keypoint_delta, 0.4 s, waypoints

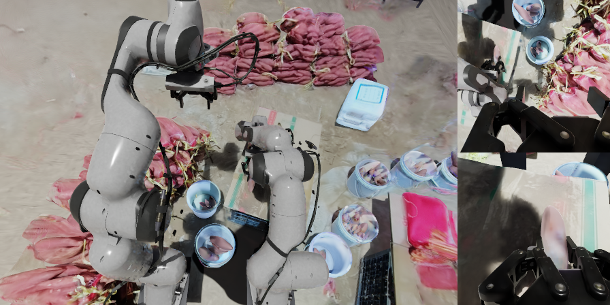R 152 1198 587, -9 69 -72, -99 -1 12, 37. L -102 629 584, 0 100 -8, -100 0 4, 89. Camera 1547, 2 84 54, 100 -2 0

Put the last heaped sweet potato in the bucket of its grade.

R501409501465498502539499493 L500500500500500500500500500
